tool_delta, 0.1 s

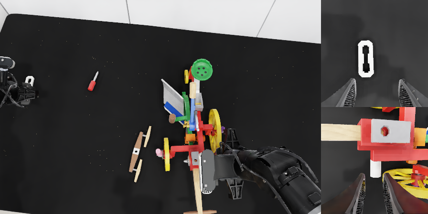R 130 696 134, -28 93 24, -6 -26 96, 19. L -376 747 339, 6 88 47, 100 -2 -8, 47. Camera 800, 0 93 36, 100 0 0

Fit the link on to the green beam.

R500500500500500500499 L504489499503503498501
